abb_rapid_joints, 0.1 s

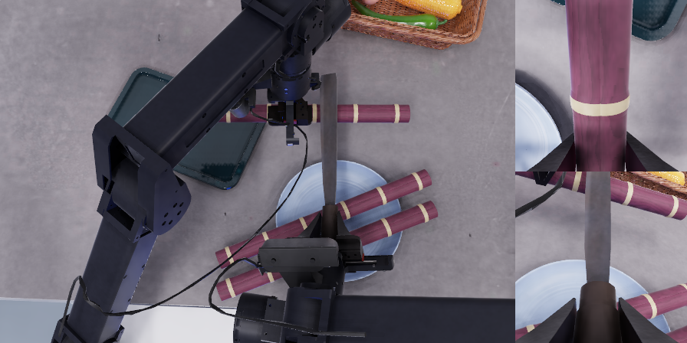R joints 83 101 64 -54 66 75, 193 -25 137, 89 -13 -44, 0 -96 27, 26. L joints -38 134 132 -88 -1 -129, 364 31 121, -1 0 -100, 100 4 -1, 28. Camera -13 11 852, 36 9 -93, 5 -100 -7
T_ROB_R: MoveAbsJ [82.7,100.8,63.6,-54.3,65.5,75.0], vmax, fine, tool0;
T_ROB_R: g_MoveTo 25.7;
T_ROB_L: MoveAbsJ [-38.3,134.2,132.1,-87.8,-0.5,-128.7], vmax, fine, tool0;
T_ROB_L: g_MoveTo 27.9;

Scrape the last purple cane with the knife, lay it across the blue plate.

T_ROB_R: MoveAbsJ [81.4,102.9,65.2,-66.7,63.4,91.2], vmax, fine, tool0;
T_ROB_R: g_MoveTo 0.0;
T_ROB_L: MoveAbsJ [-38.1,133.9,131.7,-87.9,-0.7,-128.5], vmax, fine, tool0;
T_ROB_L: g_MoveTo 0.0;
